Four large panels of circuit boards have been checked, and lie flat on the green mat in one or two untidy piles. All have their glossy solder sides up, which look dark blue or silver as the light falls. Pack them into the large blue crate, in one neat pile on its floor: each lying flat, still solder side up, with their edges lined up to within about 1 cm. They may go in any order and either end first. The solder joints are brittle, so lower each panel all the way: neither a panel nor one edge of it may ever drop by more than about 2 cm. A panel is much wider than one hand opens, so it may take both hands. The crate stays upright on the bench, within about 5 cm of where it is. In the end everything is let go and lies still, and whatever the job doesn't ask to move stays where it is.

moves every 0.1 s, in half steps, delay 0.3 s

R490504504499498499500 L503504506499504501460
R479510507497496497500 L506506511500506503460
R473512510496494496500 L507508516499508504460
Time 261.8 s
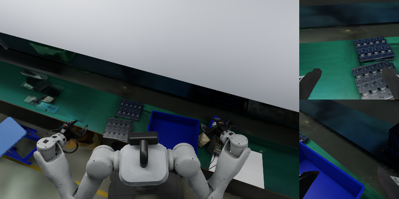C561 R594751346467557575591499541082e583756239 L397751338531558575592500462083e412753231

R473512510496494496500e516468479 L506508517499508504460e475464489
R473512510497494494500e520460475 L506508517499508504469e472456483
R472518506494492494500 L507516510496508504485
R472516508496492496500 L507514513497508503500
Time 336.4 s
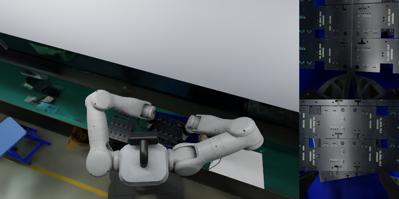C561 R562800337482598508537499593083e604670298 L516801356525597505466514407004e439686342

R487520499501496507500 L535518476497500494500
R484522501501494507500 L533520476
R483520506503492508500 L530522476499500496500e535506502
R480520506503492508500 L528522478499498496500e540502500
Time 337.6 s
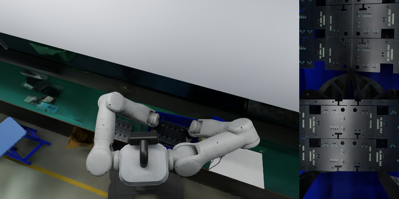C561 R569816335482598506531500595083e609682302 L522816351524597506472513405004e453693344

R475510506503494508500 L528510480497498494500e533502496
R473508504503494508500 L528508480497498494500e535496493
R473506507503494508500 L530506485
R473504510503494508500 L530504487499500493500
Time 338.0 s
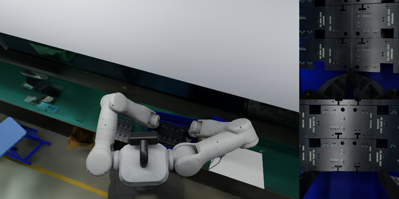C561 R570819336482598506528499596083e609685303 L523819350524597507475513404004e457694344

R473502507501494510500 L530504485499500493500
R472502506501496510500e507516493 L530502485499500493500e521500496
R472500506503496508500e509516492 L530502485499500493500e525498494
R473500507503496508500 L531498489500502494500
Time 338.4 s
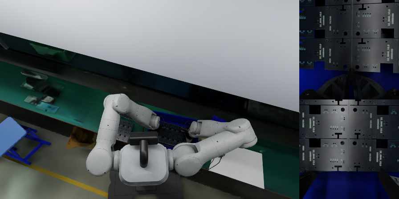C561 R571822336482598505526499597083e610688304 L523822349523597508476513404004e461694343

R473498507503496508500 L533498487499502493500
R473498507503496508500 L530498487499500493500
R470496507503496508500 L528498486499500493500
R470496507503496508500 L530496487499502493500
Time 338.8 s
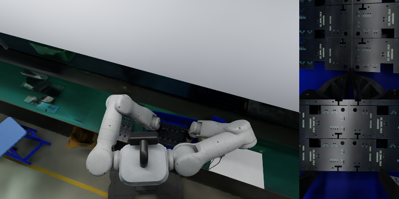C561 R571824336482598505525500597083e611690304 L523824349523597508478514403004e463695343

R470496507503496508500 L530498487499502493500
R470496507503496508500 L530498487499502493500
R469496506503496508500 L530496487499500493500e518498496
R470496504503496508500 L530496487499500493500e518496496
